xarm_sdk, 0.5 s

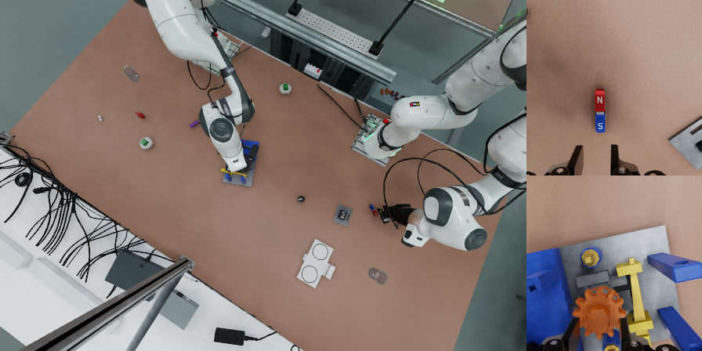R 456 -28 95, 1 0 -100, 99 15 1, 38. L 306 652 84, -14 -21 -97, 82 -57 0, 27. Camera 594 201 971, -16 -10 -98, -51 86 -1
right.set_servo_cartesian([456.1, -28.2, 95.5, 179.6, -0.2, 98.5])
right.set_gripper_position(364)
left.set_servo_cartesian([306.1, 651.9, 84.1, 179.9, 14.8, 55.4])
left.set_gripper_position(256)

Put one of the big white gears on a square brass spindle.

right.set_servo_cartesian([490.6, -144.9, 124.0, 179.9, -0.6, 93.9])
right.set_gripper_position(360)
